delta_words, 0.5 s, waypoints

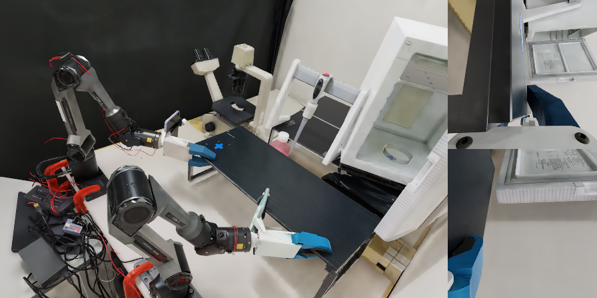R 318 594 403, 100 0 7, 0 -100 -6, 10. L 32 605 725, 99 2 -14, 1 -100 -6, 9. Camera 793, 7 61 79, 99 -12 0

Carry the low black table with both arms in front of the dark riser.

R right 38 near 20 tipaway 1 ccw 5 tipleft 2 close 10 L right 8 up 8 near 50 tipaway 1 ccw 5 close 9
